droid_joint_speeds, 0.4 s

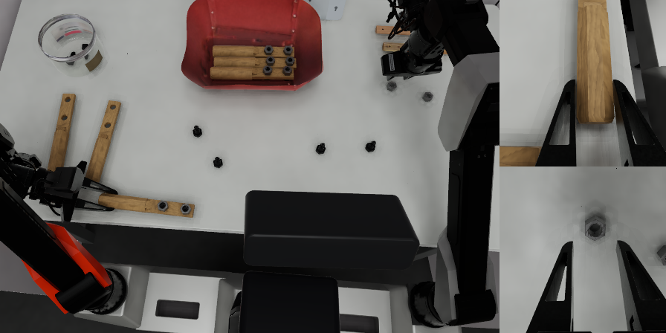R joints 9 145 -138 72 -3 6, 465 -271 51, 20 2 -98, 11 -99 0, 31. L joints 40 121 -45 58 -39 148, 166 328 21, -7 -86 -50, -100 8 0, 27. Camera -41 48 800, 35 0 -94, 4 -100 1

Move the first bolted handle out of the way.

[0.00, 0.00, 0.04, -0.02, 0.00, 0.00, 0.71, -0.01, 0.02, 0.01, -0.04, 0.00, 0.00, 1.00]
